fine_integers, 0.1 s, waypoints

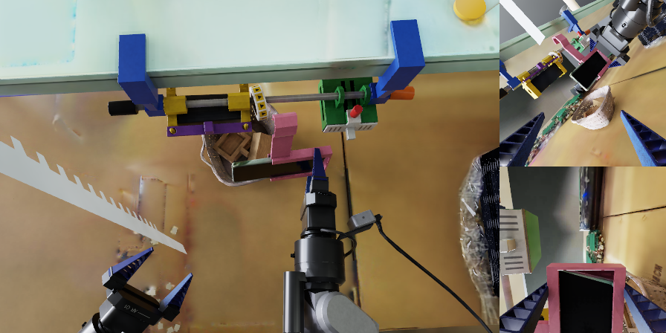R 437 -127 199, 98 -11 -19, -20 -1 -98, 94. L 239 154 193, 70 -69 15, -46 -61 -65, 102. Camera 253 2 924, 24 0 -97, 0 -100 0
43730,-12732,19908,-13212,14222,-12045,9395,23866,15404,19296,14771,-13663,23509,10250

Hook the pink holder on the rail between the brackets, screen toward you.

44632,-14455,19527,-12500,14403,-12715,5285,23827,15404,19309,14922,-13650,23549,10270
